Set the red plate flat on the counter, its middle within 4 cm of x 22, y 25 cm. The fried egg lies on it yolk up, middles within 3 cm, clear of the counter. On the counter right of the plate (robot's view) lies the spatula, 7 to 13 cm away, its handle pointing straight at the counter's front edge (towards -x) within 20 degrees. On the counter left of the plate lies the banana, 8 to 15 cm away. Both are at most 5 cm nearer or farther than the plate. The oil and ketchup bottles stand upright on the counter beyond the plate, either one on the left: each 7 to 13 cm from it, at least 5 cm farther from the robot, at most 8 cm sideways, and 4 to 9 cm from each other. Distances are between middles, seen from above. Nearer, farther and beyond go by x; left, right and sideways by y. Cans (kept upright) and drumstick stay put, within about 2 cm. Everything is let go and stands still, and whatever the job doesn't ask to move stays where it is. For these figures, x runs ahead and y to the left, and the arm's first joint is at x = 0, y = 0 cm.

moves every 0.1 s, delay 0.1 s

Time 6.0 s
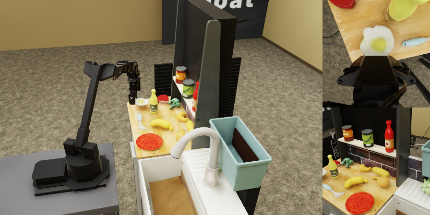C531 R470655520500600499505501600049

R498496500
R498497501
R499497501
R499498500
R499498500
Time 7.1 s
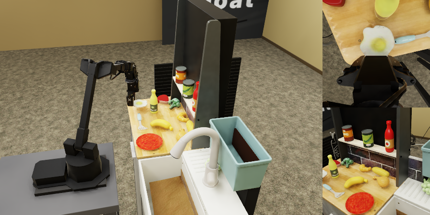C531 R468654511500600498505502600049

R502498476
R506499470
R509499463
R508498476
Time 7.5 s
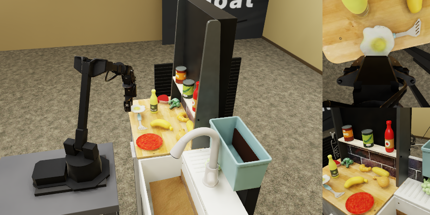C531 R468654499500600499504501600049

R508499476
R508500470
R510499463
R508499475
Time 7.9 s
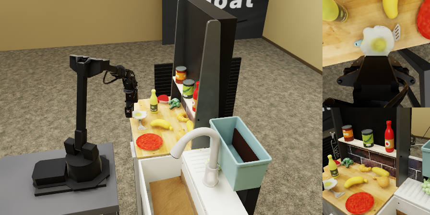C531 R470653488499600499504502600049

R507499475
R508500469
R510500463
R509500474
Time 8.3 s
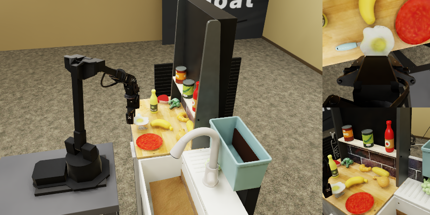C531 R472653476499600499504501600049

R509500475
R511500470
R513500464
R510500475
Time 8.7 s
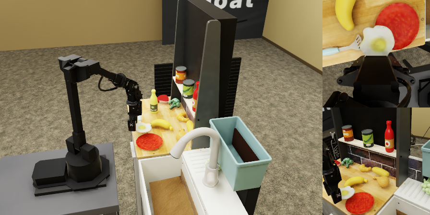C531 R476653465498600499504501600049

R514509480500501499500
R520516480
R518517480
R509518488
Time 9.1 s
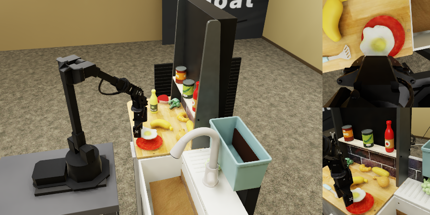C531 R481656458500600502505498600049

R503520496
R501514497499499500514
R501507497499499500508
R501503498500500500506
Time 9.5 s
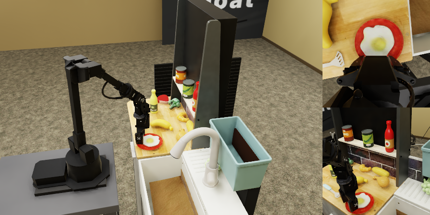C531 R482660457500600501505499600055

R501503498
R501503498
R502503498
R497479500
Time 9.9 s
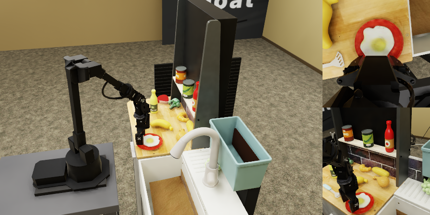C531 R482660457500600502505498600056

R493455503
R495464504
R501484506503499497500
R499497502
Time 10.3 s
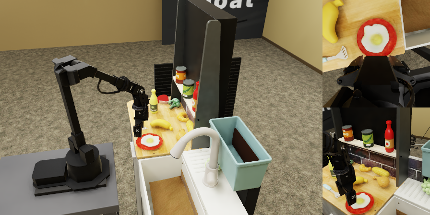C531 R481651457499600501506499600056

R498498502
R498498502
R499498502
R498499501
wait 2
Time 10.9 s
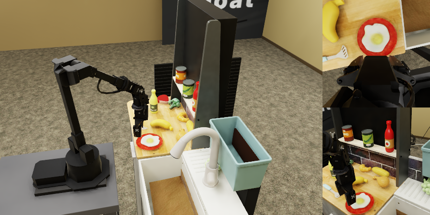C531 R480651457499600501505500600056

hold
hold
R510499512500505500500
R519499524500508500500
R522501529500508500500
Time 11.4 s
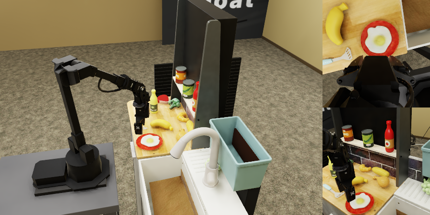C531 R485648462501600503511497599056

R521505527499508501500
R522504528499508501500
R520503526499508501500
R512504517499505501500
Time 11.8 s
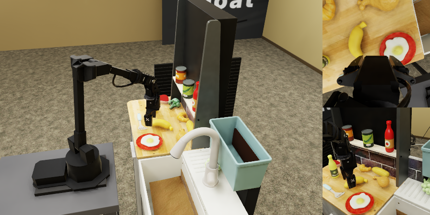C531 R493648473501600502523498597056

R510504513499503501500
R510503513499504501500
R510503513499504500500
R507504510499503501500
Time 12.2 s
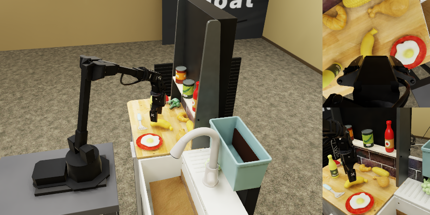C531 R498648478501600502529498596056

R506504508
R505504507499502501500
R505503506
R505503505499502500500
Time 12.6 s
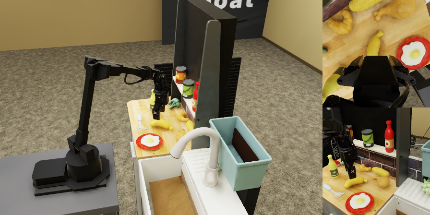C531 R500648481501600502531498595056

R504503506
R504504505499501501500
R502504503
R501504500
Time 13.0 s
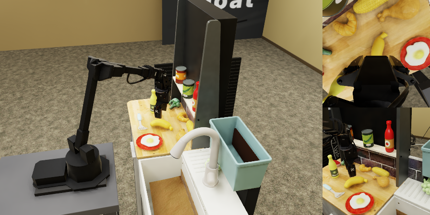C531 R501648483501600502533498594056

R500503499
R500503499
R500503499
R500503500
R500503499
hold
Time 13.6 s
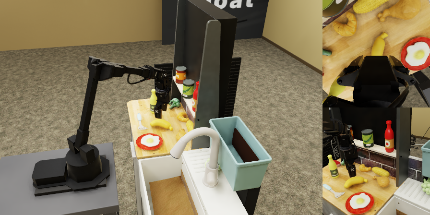C531 R501649483500600501533499594056

hold
hold
R502515498500502500500
R503530496500504499500
R504528496500504499500
